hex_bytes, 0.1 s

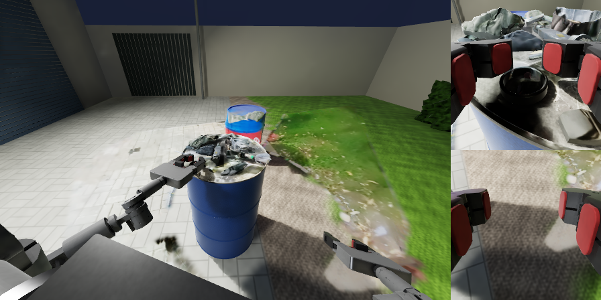R 592 813 413, 25 67 70, 95 -2 -32, 106. L -177 556 774, 37 22 90, 92 5 -39, 16. Base. Head 18 33. Camera 1470, 0 54 84, 100 0 0

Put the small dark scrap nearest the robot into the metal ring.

8008008008008008000008307E97F28088047F273A800800800800800
